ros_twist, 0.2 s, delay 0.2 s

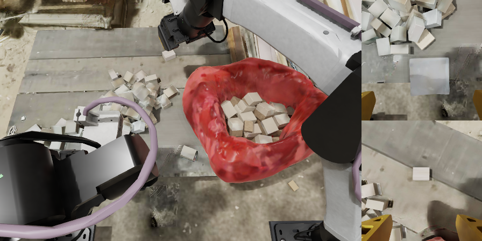R 472 1 144, 45 24 -86, 47 -88 0, 59. L 157 134 136, 45 1 -89, 0 -100 -1, 93. Camera 57 9 554, 40 -1 -91, -2 -100 1

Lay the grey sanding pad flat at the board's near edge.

right_twist: {linear: {x: 0.000, y: 0.000, z: 0.003}, angular: {x: 0.00, y: 0.00, z: 0.00}}
right_gripper: {position: 0.059}
left_twist: {linear: {x: -0.004, y: 0.001, z: -0.005}, angular: {x: 0.04, y: 0.02, z: -0.01}}
left_gripper: {position: 0.094}
